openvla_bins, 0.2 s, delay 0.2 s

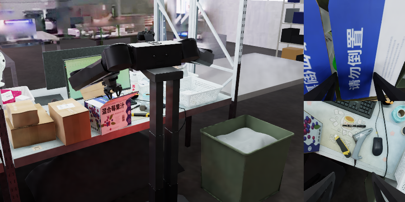R 8 -203 2161, -28 81 51, 58 -29 77, 63. L -250 -19 2030, 10 90 44, 71 -37 60, 61. Base. Camera 876, 0 -94 -34

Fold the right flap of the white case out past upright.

128 128 128 128 128 128 165 130 125 129 128 128 127 152 128 128 128
